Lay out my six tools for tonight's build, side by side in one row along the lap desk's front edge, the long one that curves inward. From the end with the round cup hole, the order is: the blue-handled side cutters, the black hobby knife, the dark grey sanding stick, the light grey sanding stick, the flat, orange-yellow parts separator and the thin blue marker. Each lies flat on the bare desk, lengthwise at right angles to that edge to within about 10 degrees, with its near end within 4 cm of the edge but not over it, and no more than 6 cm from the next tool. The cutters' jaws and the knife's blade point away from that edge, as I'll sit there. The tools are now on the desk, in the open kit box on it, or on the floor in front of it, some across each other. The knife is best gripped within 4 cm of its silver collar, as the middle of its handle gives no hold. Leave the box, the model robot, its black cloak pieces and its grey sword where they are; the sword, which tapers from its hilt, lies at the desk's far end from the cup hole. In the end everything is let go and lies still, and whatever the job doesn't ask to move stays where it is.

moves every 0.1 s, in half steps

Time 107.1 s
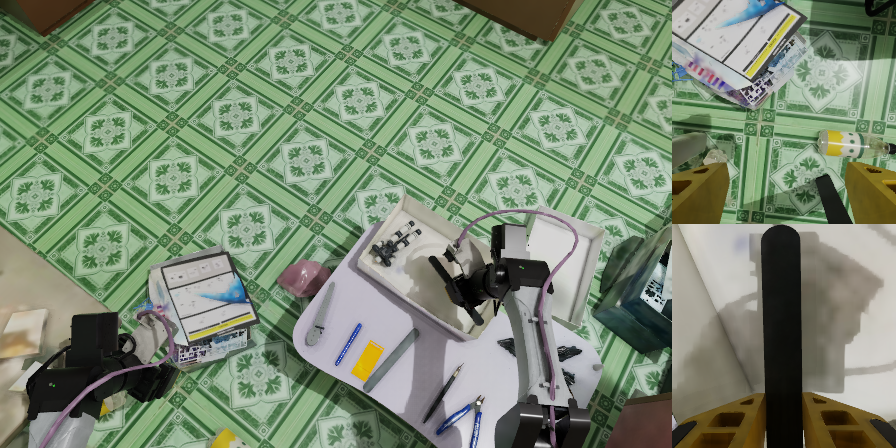C565 R563746325469593521586518548018 L417730287516594531588500452059

R475430456508550497500
R477420462519548491500
R481438456515544491500
R481452452513546491500
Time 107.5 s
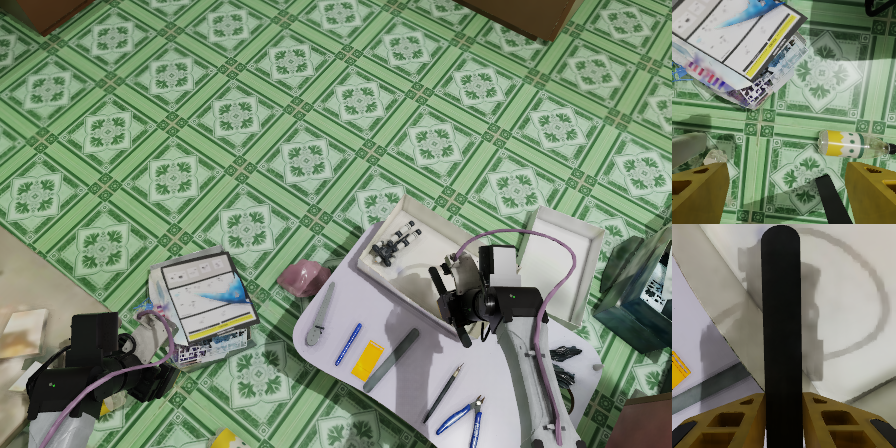C565 R557737315476593528594515530018 L417730287516594531588500452059

R482462450513548491500
R484470451511544491500
R480470448511546491500
R480470448513548491500
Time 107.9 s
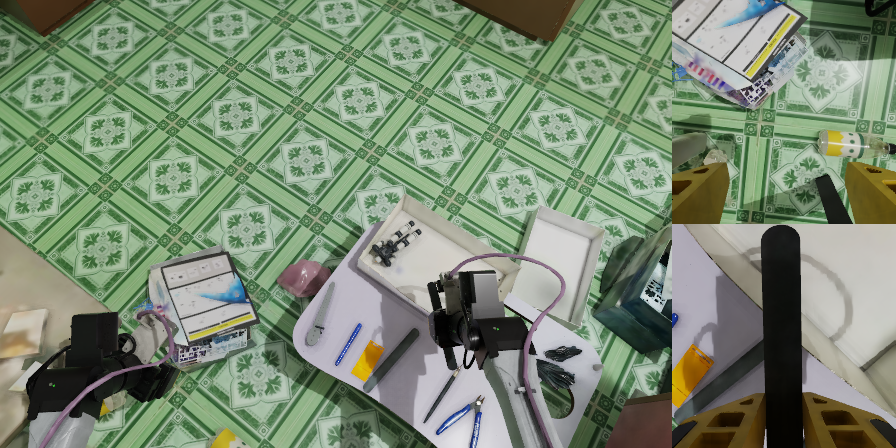C565 R552736306484594531598512514018 L417730287516594531588500452059

R484476449511546491500
R482482445511548491500
R484488443511550491500
R488492445511548491500
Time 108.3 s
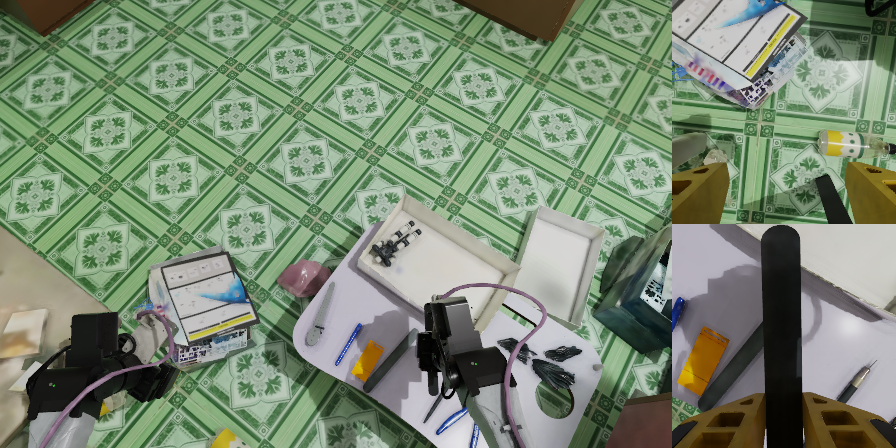C565 R545736293494594533599509494018 L417730287516594531588500452059

R490502445511548491500
R494512447511552491500
R498518452511548491500
R508534469511550491500
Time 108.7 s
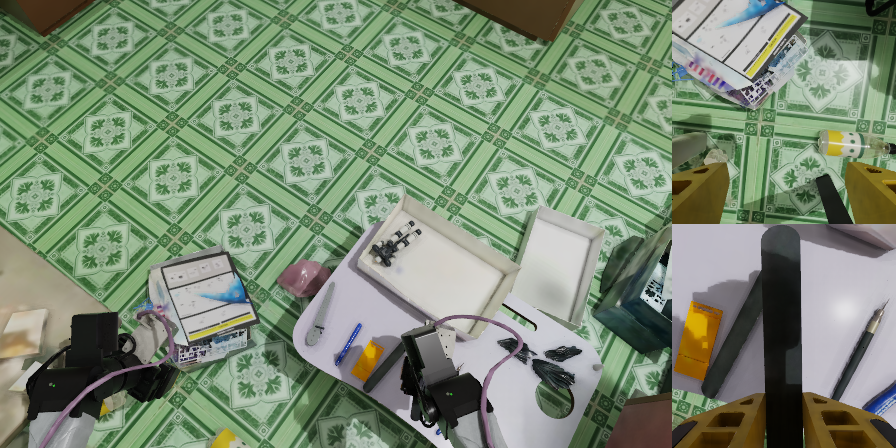C565 R540741283503595531597505475018 L417730287516594531588500452059

R519550485513552489500
R522548498513548491500
R527558512511548491500
R532564522511548491500
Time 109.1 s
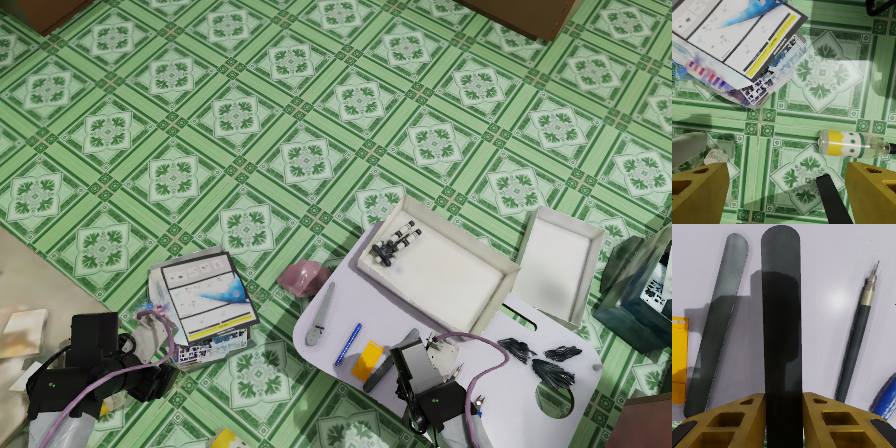C565 R542749281512595530589503455018 L417730287516594531588501452059

R534566525509544489500
R536556525509532491500
R534542531511520491500
R536532531511514493500
